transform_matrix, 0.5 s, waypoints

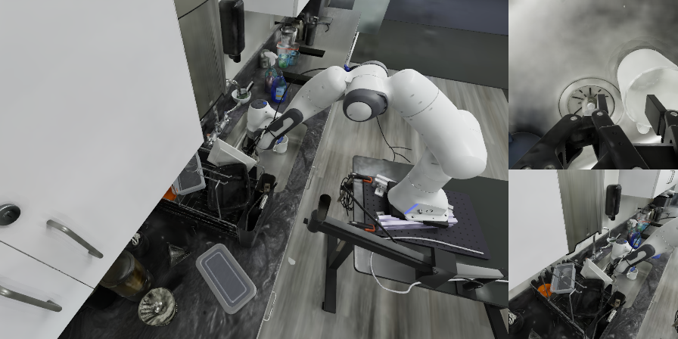R 696 -171 120, 9 -5 -100, 64 77 2, 41. Camera 479 675 1067, 15 -62 -77, -97 -24 0
matrix: -0.766 0.637 0.087 0.696 0.635 0.771 -0.049 -0.171 -0.098 0.018 -0.995 0.120; gripper: 0.041

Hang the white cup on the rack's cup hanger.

matrix: -0.713 0.700 0.038 0.701 0.699 0.714 -0.026 -0.170 -0.045 0.008 -0.999 0.073
